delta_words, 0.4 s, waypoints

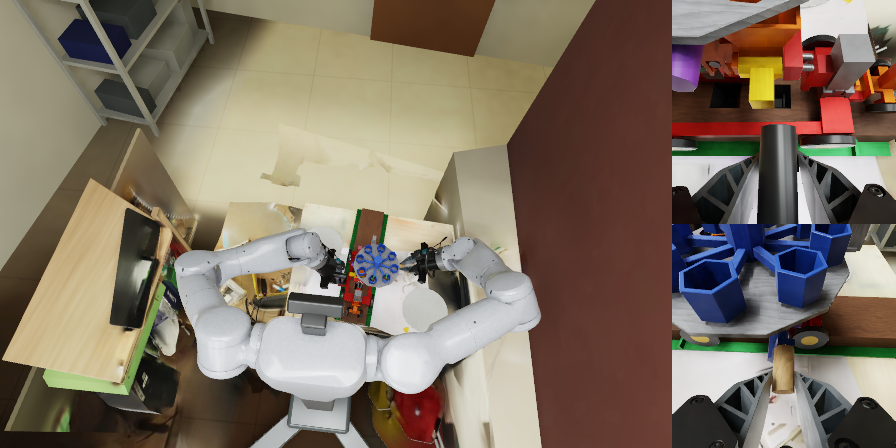R 254 1252 515, -69 71 14, 19 0 98, 15. L 36 1294 482, 49 87 -9, -19 0 -98, 28. Camera 1355, 2 88 48, 100 -2 0

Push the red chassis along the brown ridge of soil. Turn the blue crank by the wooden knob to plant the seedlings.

R left 1 down 1 near 6 tipaway 0 close 9 L left 1 near 6 tipaway 0 close 9
